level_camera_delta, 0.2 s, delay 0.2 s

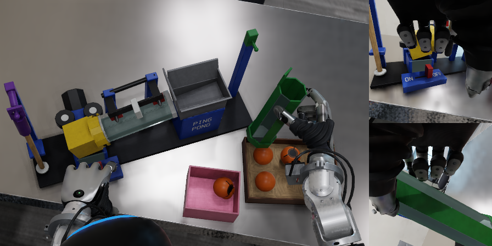R 243 678 397, -75 -4 66, -66 -9 -75, 46, tips 7 -73 140, 8 -137 137, 15 -88 86, 26 -93 78, 38 -100 70. L -58 786 263, 41 91 11, -9 -7 99, 63, tips -2 66 132, -2 150 131, 11 95 81, 26 99 78, 41 103 69. Camera 865, 8 89 46, 100 -9 0

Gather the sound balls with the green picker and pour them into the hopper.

R500474474506481493454t500500500i500500500m500500500r500500500 L500500500500500500504i500500500
